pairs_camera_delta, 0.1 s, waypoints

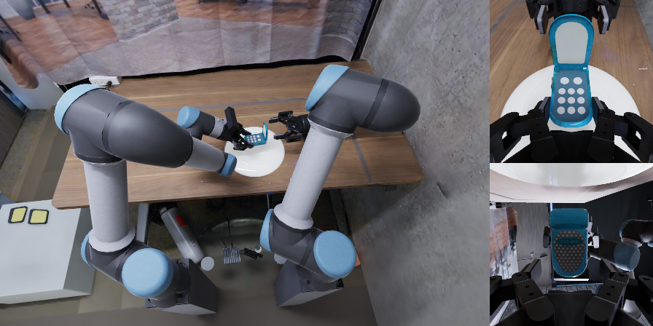R 113 -135 1040, -98 16 -10, 19 84 -51, 71. L 16 -94 1072, 74 21 64, 20 84 -50, 49. Camera 957, -2 -52 -86

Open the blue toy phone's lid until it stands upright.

R: position x=+38 y=-14 z=-10 rotation rx=-0.1 ry=-0.1 rz=-0.1 grip=+1 | L: position x=+2 y=+24 z=+38 rotation rx=-0.8 ry=-2.2 rz=+1.9 grip=-40
